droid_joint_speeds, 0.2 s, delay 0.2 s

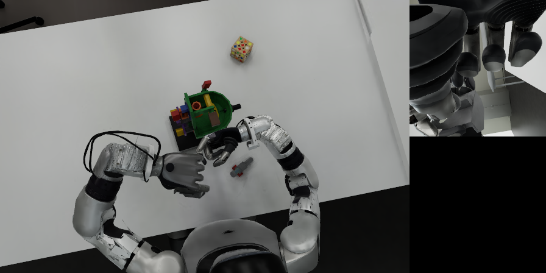R joints -41 -34 23 -1 51 38 63, 218 11 252, -86 44 27, -41 -90 17, 16, tips -7 -84 130, -9 -113 131, 2 -77 89, 16 -82 84, 33 -86 75. L joints -70 61 -45 2 -38 -62 -65, 180 63 257, -20 -9 -98, -26 -96 14, 57, tips -10 63 137, -11 134 133, 3 80 84, 18 83 80, 32 84 73. Camera 136 38 864, 24 -4 -97, -17 -99 0

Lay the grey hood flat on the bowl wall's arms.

[0.06, 0.05, 0.02, 0.09, 0.00, -0.09, 0.07, 0.77, 0.000, 0.000, 0.000, 0.000, 0.000, 0.000, 0.000, 0.000, 0.000, 0.000, 0.000, 0.000, 0.000, 0.000, 0.000, -0.04, -0.12, 0.01, -0.03, 0.14, 0.07, 0.11, 0.51, 0.000, 0.000, 0.000, 0.000, 0.000, 0.000, 0.000, 0.000, 0.000, 0.000, 0.000, 0.000, 0.000, 0.000, 0.000]
